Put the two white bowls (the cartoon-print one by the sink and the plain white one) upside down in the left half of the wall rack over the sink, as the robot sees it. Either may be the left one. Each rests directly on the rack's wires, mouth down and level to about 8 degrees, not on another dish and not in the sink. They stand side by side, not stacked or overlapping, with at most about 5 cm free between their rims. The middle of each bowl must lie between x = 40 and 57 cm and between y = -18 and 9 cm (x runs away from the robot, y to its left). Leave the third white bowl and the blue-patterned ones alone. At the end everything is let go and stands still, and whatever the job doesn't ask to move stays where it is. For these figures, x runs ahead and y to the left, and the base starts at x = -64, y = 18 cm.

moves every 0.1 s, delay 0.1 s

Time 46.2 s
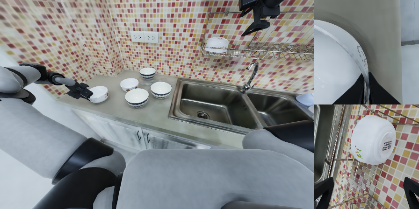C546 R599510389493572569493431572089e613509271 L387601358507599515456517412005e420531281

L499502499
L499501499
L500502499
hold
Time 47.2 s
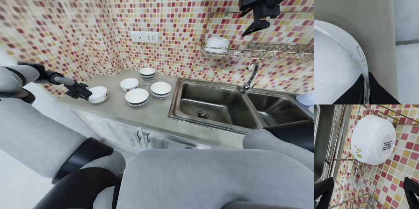C546 R599510389493572569493431572089e613509271 L387600356506599513455514412005e419529279

L510467510513504501496
L513466512514504500496
L520469508515506501496
L519474507513505500496
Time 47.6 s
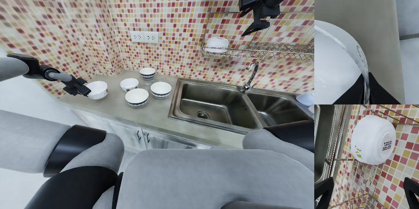C546 R599510389493572569493431572089e613509271 L392591356505597524449523417005e416520269

L524471514515505500496
L530472513517506501496
L528476511514506500496
L528473512515506501496
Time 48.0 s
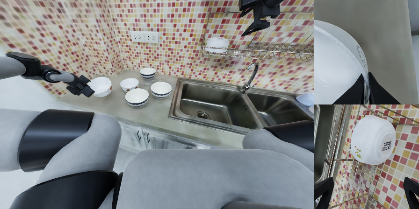C546 R599510389493572569493431572089e613509271 L401585357506593537443534425005e414513259

L530475512516506502496
L529483505512506502496
L526480508513506503496
L529479508515506503496
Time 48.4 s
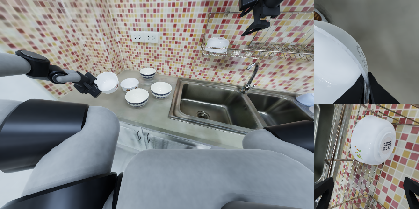C546 R599510389493572569493431572089e613509271 L413580359508585552437544436005e417505256

L528483506512506502496
L527483506512506502496
L528482507515506502496
L529484505512506501496
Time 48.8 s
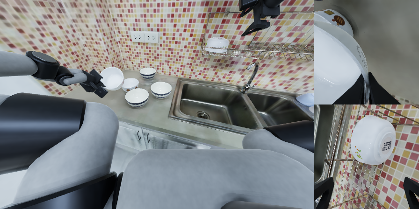C546 R599510389493572569493431572089e613509271 L424575361509576564431551449005e420500253

L528484505512506502496
L530482506515506503496
L529484504512506501496
L528485504512507501496
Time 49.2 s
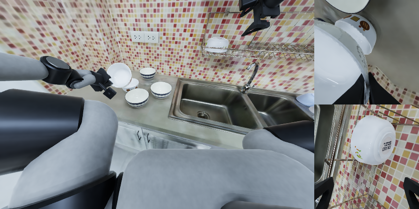C546 R599510389493572569493431572089e613509271 L436571362513566574426556463005e421497251

L529482506515507503496
L529485504512506502496e496506496
L529487503512506501496e494509497
L532483506514506501496
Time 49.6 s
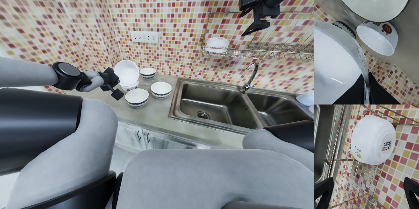C546 R599510389493572569493431572089e613509271 L446567363517555582422558477005e421498250

L532485504512507501496
R494501496498501502500 L531486504512507501496
R488501492497502504500 L534485504514507501496
R486501492498501503500 L532488502511506500496
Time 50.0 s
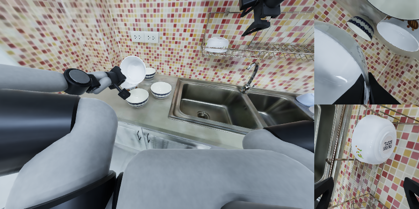C546 R599510388493573568495432573089e613509271 L457563365522542588419558492005e418503250

R481501488496502504500 L535479506513507501496
R477503484494504507500 L534475507516507502496
R477501486496503506500 L530484504512506500496
R475500484495503506500 L528484504512505501496
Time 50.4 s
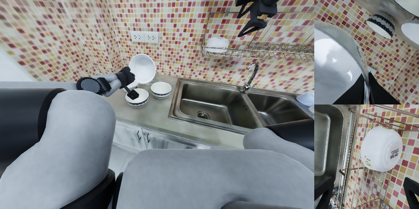C546 R591510383491576564503436577089e613508270 L470559365529529591418556508005e414514252

R473503480493505508500 L530483504513506502496
R470502480493504507500 L531485503512506501496
R469501481494504507500 L530485504512506501496
R470503480493505507500 L532487503512506501496
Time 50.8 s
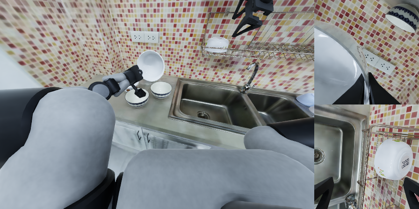C546 R582510377487580559513442581089e612506268 L479555367534517592417552521005e412521255

R469504480493503506500 L529488503511506501496
R470502481493504507500 L529489502511506500496
R469503480493505508500 L530487503512506501496e505523518
R469504481493504506500 L529489503511505501496e507519518
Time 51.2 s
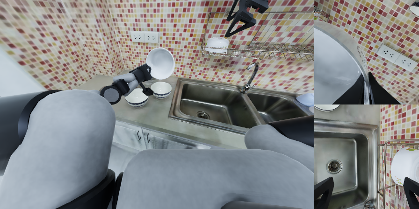C546 R570510368481583552527454585089e609502268 L493550367543503590419545537005e412533262

R470503481493504506500 L530484503513505501496
R470502481494505507500 L531476504515506501496
R472502482495505507500 L529485503512506501496
R476502485495504506500 L529489503511506502496
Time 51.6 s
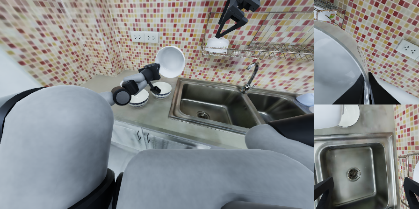C546 R558511360475586544536466587089e606499269 L505546368549490586421537549005e415542269

R480503488495504505500 L530488502511506501496e513515520
R483502490496504504500 L528489501510506501496e513511519
R489502494498502502500 L519487500509504500496
R492503496498502502500 L516486499508504500496
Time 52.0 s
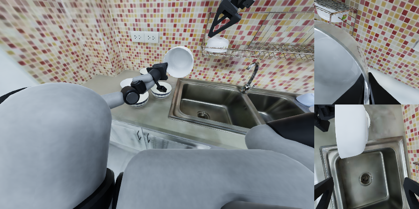C546 R549510354471587541542473587089e603497269 L514544369555482582423528557005e419548275

R493504497498502502500 L514490500507504501496
R493504497498502502500 L514491500506504501496
R494503497498502502500 L513492499505503501496e506496509
R496503498 L511494498505503500496e505494508
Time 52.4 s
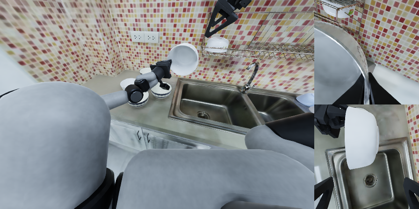C546 R546510352469587539545477586089e602496270 L519541370557477579425524561005e422551279

R497503499 L509492499505503500496
R497504499499501501500 L509490500506503500496
R497503499 L510492498505503501496
R498503500499501501500e498496498 L509494498504503500496
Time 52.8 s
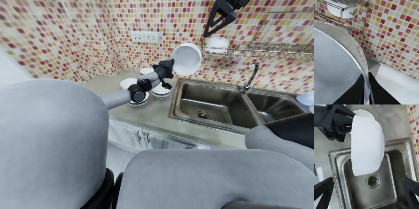C546 R545511351468587538546478586089e602496270 L522541370559474577426521564005e423550281

R499503500e498496497 L506495498503502500496
R500502501 L503497499e502494503
L502497499e501493502
L501495499
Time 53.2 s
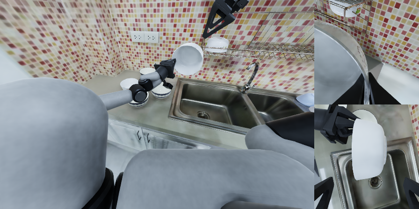C546 R545511351468587537547481586089e601495270 L524540369560473575427520565005e424550282

L500494500
L500496500
L500497500
hold
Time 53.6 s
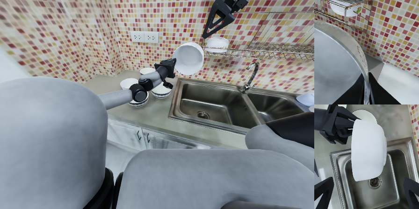C546 R545511351468587538547480586089e601495270 L524540369560472575427519566005e424549282

hold
hold
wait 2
R497513505
R495525510
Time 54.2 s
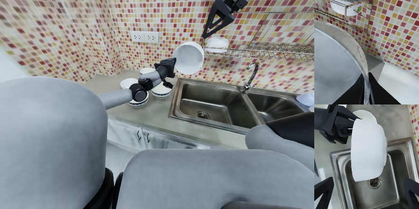C546 R544511351468587538547479586089e601496271 L524539369560472575427519566005e424549282

R494532512
R497531512
R496523508
R497513504
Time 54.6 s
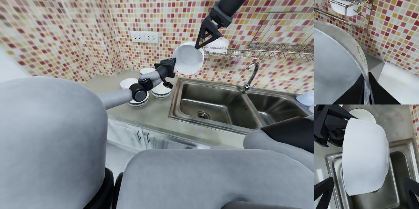C546 R542521355469587539547479586089e602499274 L524539369560472575427519566005e424549282

R498512504e498499501
R498511504e498498501
R500512504
R498507504
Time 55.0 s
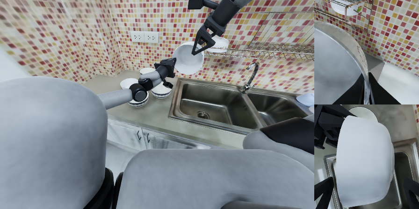C546 R541526357468587538547480586089e602500275 L524539369560472575427519566005e424549282

R498508503
R498510503
R499509503
R499508503
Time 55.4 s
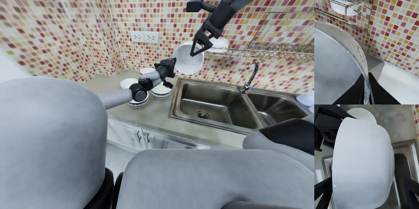C546 R540527358469587538547479586089e602500276 L524539369560472575427519566005e424549282

R499505502
R499504501
hold
hold
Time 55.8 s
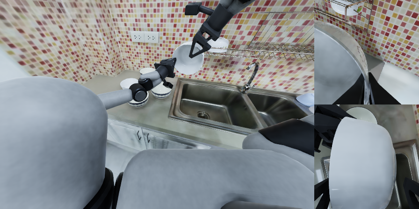C546 R540529359469587538547479586089e602501277 L524539369560472575427519566005e424549282

hold
hold
hold
hold
hold
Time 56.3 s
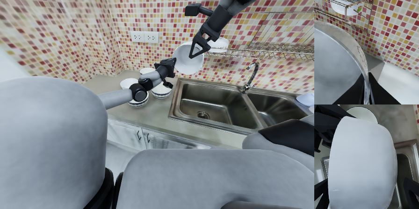C546 R540529359468587538547479586089e602501277 L524539369560472575427519566005e424549282

R500500500500500499460
R500500500500500499460
R501500500500500500460
R501500500500501500460
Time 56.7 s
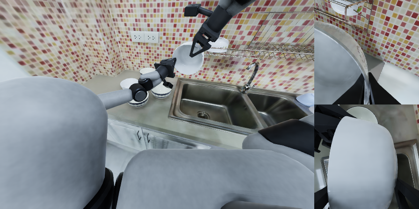C546 R540529359469587538546479586064e601501277 L524539369560472575427519566005e424549282

R501500500500501500460
R500499500500500500460
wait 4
L500501500500500500536
L500501500500500501536
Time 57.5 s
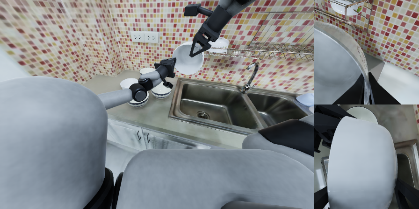C546 R540529359469587538546479586064e601501277 L524539369560472575427519566008e424549282

L500501500500500501528
L500502500500500500509
L500503500
L500503500
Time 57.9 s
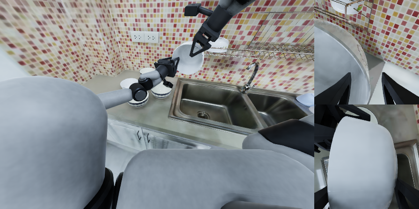C546 R540529359469587538546479586064e601501277 L524538369560471574427518566040e424548282

L500502500
L500502500
L500502500
L500502500
R507495505502500498490 L495505494
R514488511505499496490 L490507487
R524481514509499493490 L488507485
R527477510510498492490 L489507487
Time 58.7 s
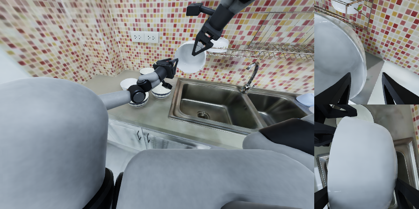C546 R544528362472587540545475586064e602500276 L522539367560471575427519566040e423548280

R526479508509498493490 L491505489e494486491
R528481502509499494490 L492505488e494484491
R531483498509499493490 L491502489
R534483496509498493490 L489500491
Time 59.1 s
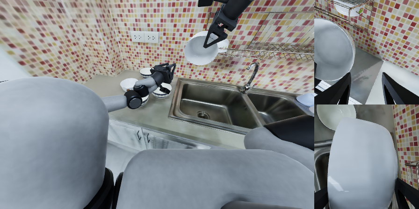C546 R555520364480584550541461583064e605500271 L518543362560472575427520566040e420544277

R534482496509498493490 L495502492
R533483495509498494490 L498501496
R532483495509499494490 L500500498e502489501
R533483495508499494490 L500500498e502487502
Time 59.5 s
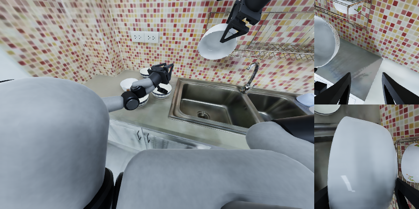C546 R568515363486581557535450579064e611503265 L516542361560472575427519566040e419542275

R533483495508498493490 L499497501
R532483495509498493490 L499497501
R532484495509498493490 L500502499
R533485496509499494490 L500503499
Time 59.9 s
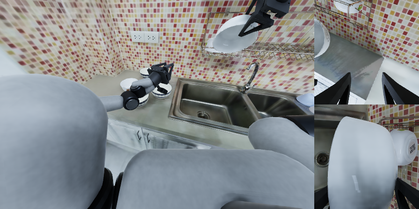C546 R581509362492575565529439574064e618510260 L516542360560471574427518566040e419539275

R533485496508499494490 Le503489502
R533487499508498494490 Le503487503
R534487503508498493490 L501498501
R535489505508500494490 L501498500
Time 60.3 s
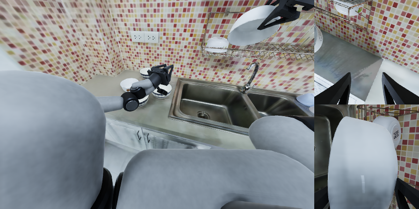C546 R596502361498567574519427566064e622521257 L516543360560472575427518566040e420537275

R533494511507500495490 L501502500
R531498517506499496490 L500502500
R531497520506500496490 L500503500
R527498524505500496490 Le503491501
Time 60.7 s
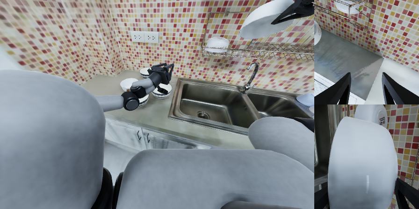C546 R608500366501560580514421560064e623525257 L516542360560471574427518566040e420536276

R523500528505500496490 Le503490502
R520501530504500496490
R517502530503499497490 L500498500
R517502531503499497490 L500502499
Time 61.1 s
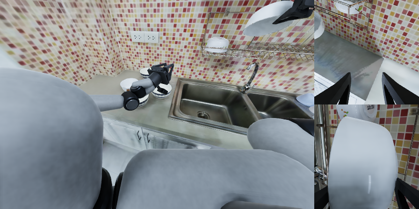C546 R619500377504556583511417555064e622521259 L516542360560471574427518566040e421534276

R516502531504499497490 L500502500
R516504532503499497490
R516506532503499497490
R514507530503500497490 Le502493501
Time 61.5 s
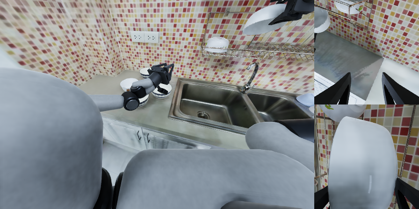C546 R626501387505553585508415552064e619514264 L517542360560471574427518566040e421534276

R511514529502500498490 Le502493501
R509520529502499498490
R507521524
R503523517 L500502499
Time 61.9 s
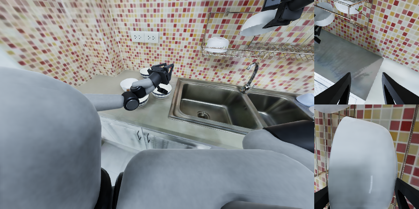C546 R632506400506550587505413549064e613511273 L516542360560471574427518566040e422532277

R500521513 L500502499
R499517510
R500513508
R500508506
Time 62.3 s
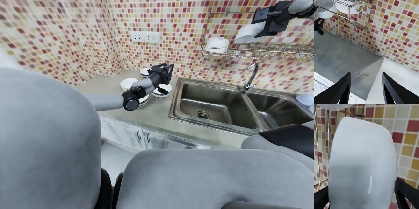C546 R633515404507551586505414550064e612513277 L516542360560471574427518566040e422532277

R499507504 Le502494501
R499507503 Le503493501
R499507503
R498508503 L500498500
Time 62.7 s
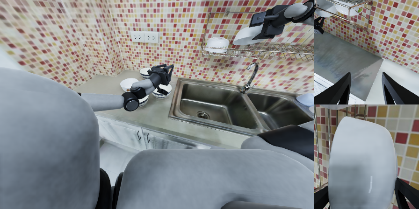C546 R634517406507550586505413550064e612514278 L516543360560472575427519566040e423530277

R499507502
R498507502
R499507502
R498505502
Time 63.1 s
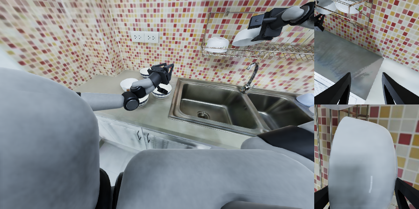C546 R633519406506550586505413550064e612514278 L516542360560471574427518566040e423530277

R498503502 L500502501
R499502501
R499502501
R499502501
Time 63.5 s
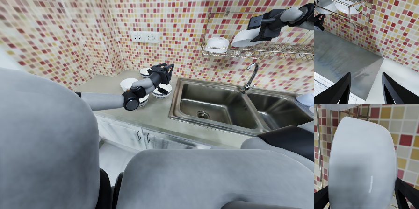C546 R633519406506550587505413549064e612514278 L516542360560471574427518566040e423530277

R499502501
hold
hold
hold
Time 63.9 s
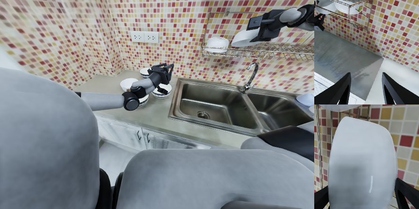C546 R633520407506549587505413549064e612515279 L516542360560471574427518566040e423530277

hold
R501496503500500500527
R501491507499500500527
R500497501494500500525
R497509494490500500506
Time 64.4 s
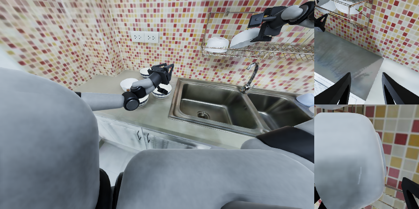C546 R634517408507550587505413549086e610514280 L516542360560471574427518566040e423530277

R497516488488499501500
R497516485487499501500
R499508484488500501500
R498506484488500501500
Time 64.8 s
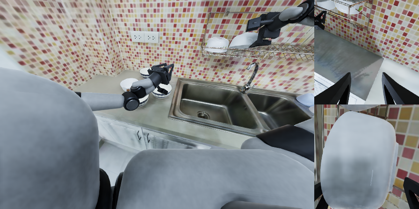C546 R633524404506564577505423563089e610512280 L516542360560471574427518566040e423530277

R498502484491500501500
R498498484495500501500
R499493484
R501490483
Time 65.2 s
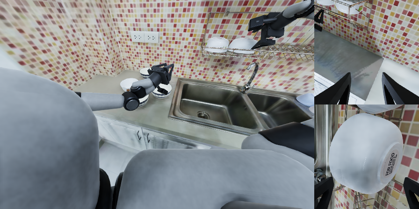C546 R631525398505571570506429571089e611510277 L516542360560471574427518566040e423530277

R500487480
R500484477
R499477471
R499472467
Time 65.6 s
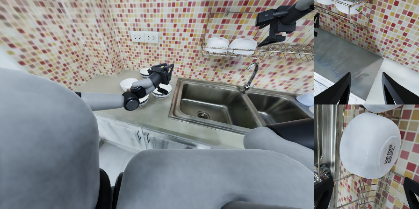C546 R631520390505571570506430571089e615510270 L516542360560471574427518566040e423530277

R498469466
R498468467
R498479480
R499491492
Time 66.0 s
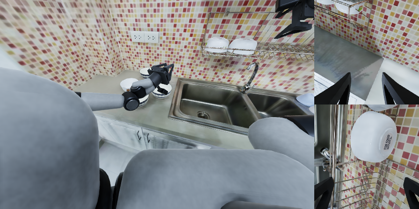C546 R631509378505571570506430571089e619513262 L516542360560471574427518566040e423530277

R500501498
R500503498
R501503498
R500503498
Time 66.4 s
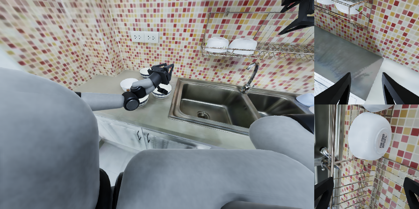C546 R630507377505571571506429570089e620514261 L516542360560471574427518566040e423530277

hold
hold
hold
hold
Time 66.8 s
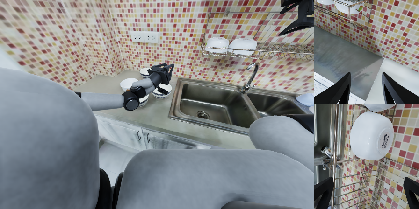C546 R630508377505571570506430571089e620514261 L516542360560471574427518566040e423530277

hold
hold
hold
hold
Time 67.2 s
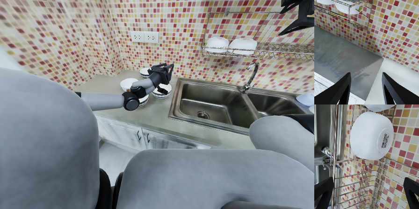C546 R630507377505571570506430571089e620514261 L516542360560471574427518566040e423530277

hold
hold
hold
hold
